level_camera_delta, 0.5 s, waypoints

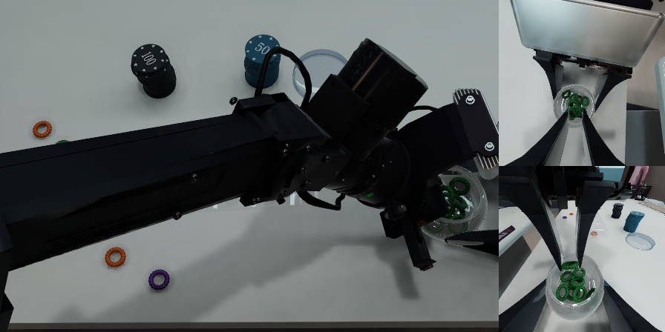R 159 660 286, -94 35 1, 1 0 100, 74. L 136 626 279, 64 76 10, 18 -2 -98, 20. Camera 685, -6 89 45, 100 7 0

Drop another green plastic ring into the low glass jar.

R501502500500500499459 L512501503502498497512
